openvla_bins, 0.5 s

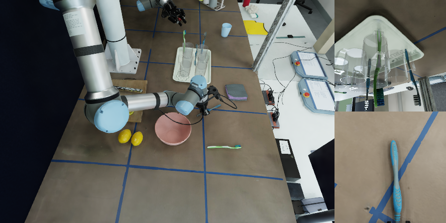R 218 3 1177, 23 46 86, 42 75 -51, 23. L 111 -631 1377, 63 77 4, 72 -61 34, 42. Camera 985, 1 -57 -82

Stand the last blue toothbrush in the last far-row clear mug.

128 130 130 128 128 128 64 128 128 128 128 128 128 122
